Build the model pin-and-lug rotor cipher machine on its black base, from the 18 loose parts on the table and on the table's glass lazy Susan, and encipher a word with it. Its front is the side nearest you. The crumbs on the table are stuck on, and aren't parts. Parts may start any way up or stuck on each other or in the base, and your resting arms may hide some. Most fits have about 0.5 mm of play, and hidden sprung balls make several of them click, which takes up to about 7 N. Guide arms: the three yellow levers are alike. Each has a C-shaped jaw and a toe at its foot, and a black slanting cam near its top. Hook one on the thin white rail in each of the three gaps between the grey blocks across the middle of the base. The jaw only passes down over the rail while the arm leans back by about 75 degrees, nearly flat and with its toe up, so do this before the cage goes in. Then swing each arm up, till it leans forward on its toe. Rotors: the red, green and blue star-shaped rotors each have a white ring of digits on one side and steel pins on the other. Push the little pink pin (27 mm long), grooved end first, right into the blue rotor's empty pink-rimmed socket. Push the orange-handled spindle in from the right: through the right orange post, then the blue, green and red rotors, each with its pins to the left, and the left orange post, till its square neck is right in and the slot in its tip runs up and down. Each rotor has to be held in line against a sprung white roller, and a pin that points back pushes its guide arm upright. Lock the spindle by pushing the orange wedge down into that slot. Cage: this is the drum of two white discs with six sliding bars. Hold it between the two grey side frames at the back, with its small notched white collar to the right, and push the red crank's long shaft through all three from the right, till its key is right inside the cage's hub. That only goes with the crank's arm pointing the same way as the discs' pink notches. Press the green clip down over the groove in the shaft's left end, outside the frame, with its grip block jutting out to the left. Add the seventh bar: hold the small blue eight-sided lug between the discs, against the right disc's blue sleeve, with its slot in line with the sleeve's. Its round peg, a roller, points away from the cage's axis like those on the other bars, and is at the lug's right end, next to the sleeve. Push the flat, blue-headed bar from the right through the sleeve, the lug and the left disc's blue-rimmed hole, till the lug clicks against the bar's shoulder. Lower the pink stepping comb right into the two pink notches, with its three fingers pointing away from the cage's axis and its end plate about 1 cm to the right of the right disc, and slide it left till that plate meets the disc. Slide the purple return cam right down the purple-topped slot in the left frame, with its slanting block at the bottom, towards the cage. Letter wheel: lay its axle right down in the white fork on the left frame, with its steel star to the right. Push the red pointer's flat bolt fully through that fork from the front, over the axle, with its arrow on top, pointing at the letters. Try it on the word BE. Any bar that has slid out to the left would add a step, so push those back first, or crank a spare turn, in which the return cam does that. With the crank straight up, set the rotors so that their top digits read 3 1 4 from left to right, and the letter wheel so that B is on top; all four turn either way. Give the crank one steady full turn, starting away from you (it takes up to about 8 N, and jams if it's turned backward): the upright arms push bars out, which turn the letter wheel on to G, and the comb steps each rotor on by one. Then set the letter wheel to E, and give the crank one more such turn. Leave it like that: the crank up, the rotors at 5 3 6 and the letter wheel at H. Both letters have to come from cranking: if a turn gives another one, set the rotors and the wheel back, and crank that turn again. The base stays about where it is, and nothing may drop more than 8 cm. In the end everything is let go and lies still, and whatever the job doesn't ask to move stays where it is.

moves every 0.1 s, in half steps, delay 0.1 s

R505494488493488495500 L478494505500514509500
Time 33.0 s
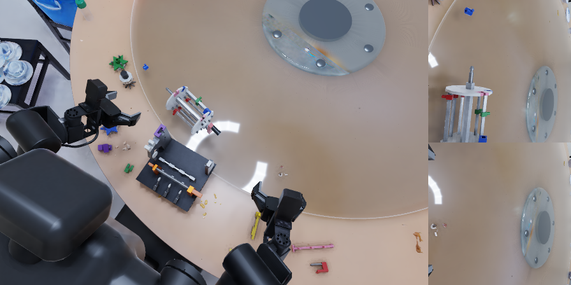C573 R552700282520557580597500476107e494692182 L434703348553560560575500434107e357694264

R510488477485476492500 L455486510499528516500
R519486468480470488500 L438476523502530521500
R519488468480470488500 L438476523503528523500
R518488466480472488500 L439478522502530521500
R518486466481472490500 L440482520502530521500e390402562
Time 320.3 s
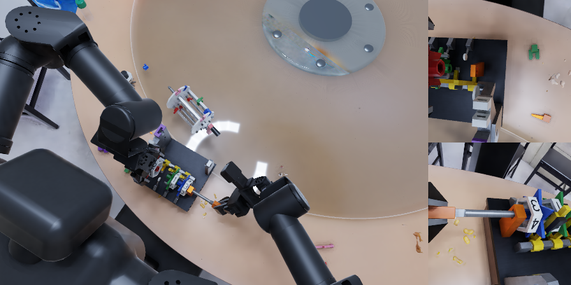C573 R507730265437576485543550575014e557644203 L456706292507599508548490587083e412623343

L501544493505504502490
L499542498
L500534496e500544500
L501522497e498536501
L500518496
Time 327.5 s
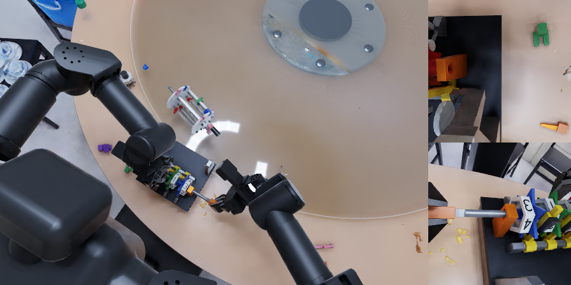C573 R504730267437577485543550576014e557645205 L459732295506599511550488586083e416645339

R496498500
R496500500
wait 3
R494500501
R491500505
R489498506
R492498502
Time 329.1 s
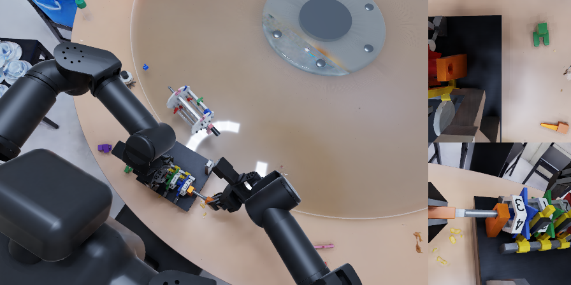C573 R501730269438577486543548576014e556646206 L459732295506599511550488586083e416645339

R489500506516500492490
R493498504518500491490
R496498502511500494490
hold
hold
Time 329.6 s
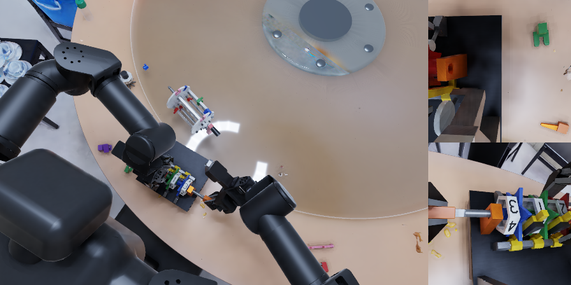C573 R500730270442582494546538581014e556645203 L459732295506599511550488586083e416645339

hold
R495500503509500495490
R491500505516500492490
R491500505518500491490
R491500505518500491490
R491498505517498489490
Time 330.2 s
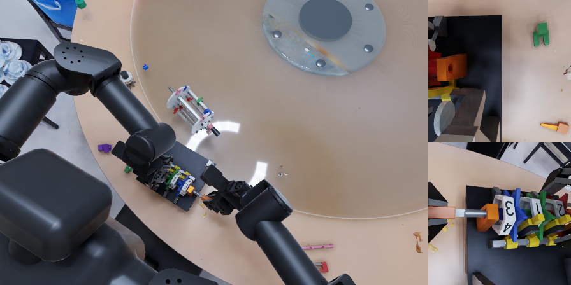C573 R498730271448585505548525584014e556644201 L459732295506599511550488586083e416645339

R491498505515498490490
R494500501507500496490
hold
hold
hold
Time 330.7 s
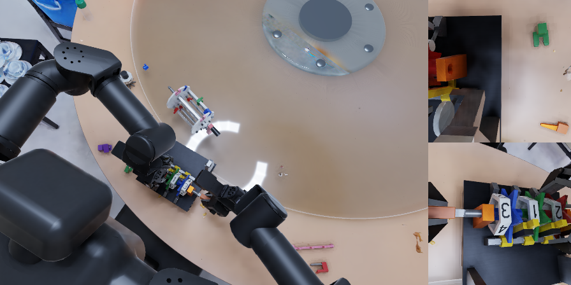C573 R497730272452587510548517586014e556643199 L458732295506599511550488586083e416645339

L501500502499500498518
L501500502500500500518
L500500500500500500516
L500500500500500500506
hold
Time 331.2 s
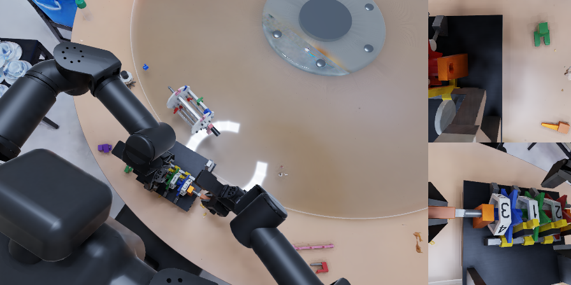C573 R497730272452587510549517586014e556643199 L459732295506599510550488586100e416644339

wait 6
L497488499
R498500496 L496478497
R498498496500502500490 L502474499
L503484501
L503486501
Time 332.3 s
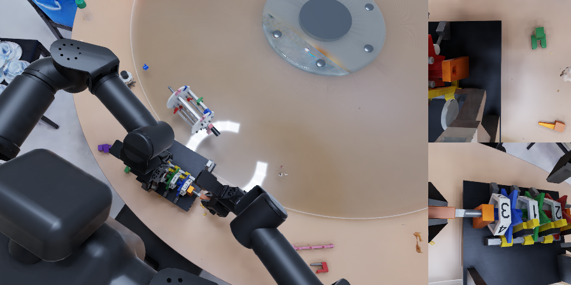C573 R497730272452587511549517585014e556643199 L458728294506599510550488586100e416642340

L502486499
L503486501
L503488501
L503486501
L503486501
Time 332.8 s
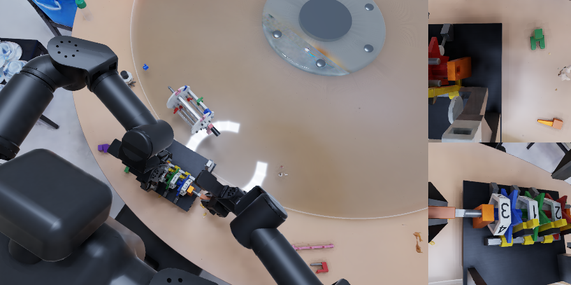C573 R497730272452587511549517585014e556643199 L458726294506599510550488586100e416640340

L503488501
L503494501
hold
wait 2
R494500501506500495490
R490500503513500491490
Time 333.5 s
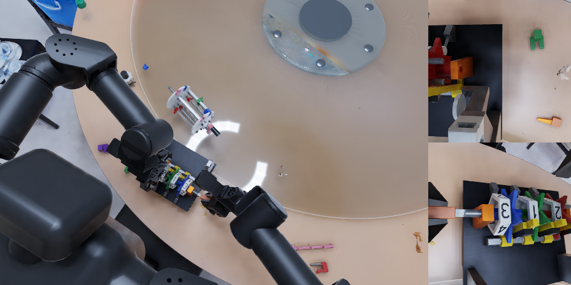C573 R497730272453587512550515585014e556643198 L458724294506599510550488586100e416639340

R490500503516498492490
R490500503512498494490
R488500504511500494490
R490500503509500495490
R495500498
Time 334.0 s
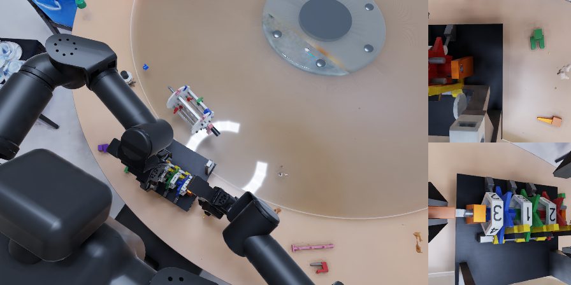C573 R495730274458588522550502587014e556643197 L458724294506599510550488586100e416639340

hold
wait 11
R495500498
R489500501
R488500504
R491498500
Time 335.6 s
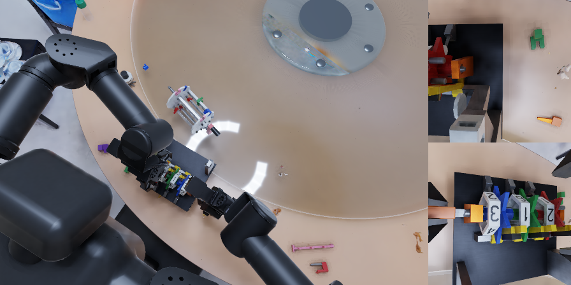C573 R494730274458588523550501586014e556643197 L458724294506599510550488586100e416639340

R495498498
R496498497
R496498497
R496498497
R496498497
R496498497
R496498497
R496498497
R496498497
R496498497
R496498497
R496498497
R491498500
R488498504
R485500506
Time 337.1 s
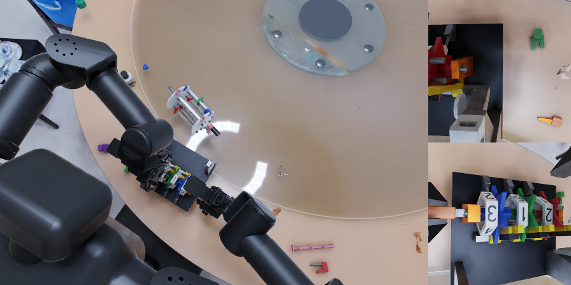C573 R493730275459588523550501586014e556644198 L458724294506599510550488586100e416639340

R485500506
R488498504
R490498503
R488498504
R490498503
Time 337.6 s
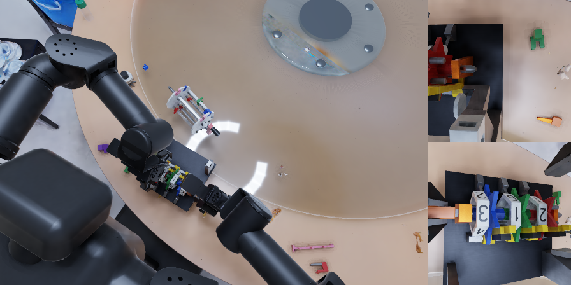C573 R491730276458588523550501586014e556646200 L458724294506599510550488586100e416639340

R493498499
R495498498
R495498498
R495498498
R495498498
R495498498
R495498498
R495498498
R495498498
R495498498
R495498498
R495498498
R495498498
R493498499
R491496500
R491496500
R491498500
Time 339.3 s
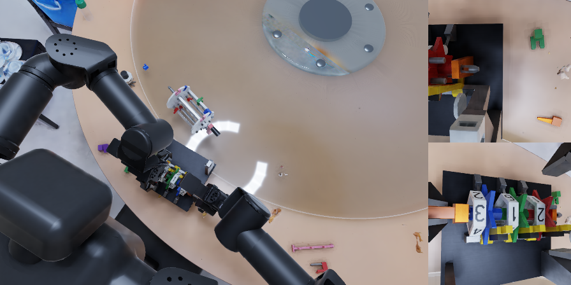C573 R490730276459588523551501586014e556646201 L458724294506599510550488586100e416639340

R491498500
R491498500
R491498500
R491498500
R491498500
R491498500
R491498500
R491498500
R491498500
R491498500
R491498500
R496498500501498502514
R497500499501498502514
R506486495500498500512
R522476495
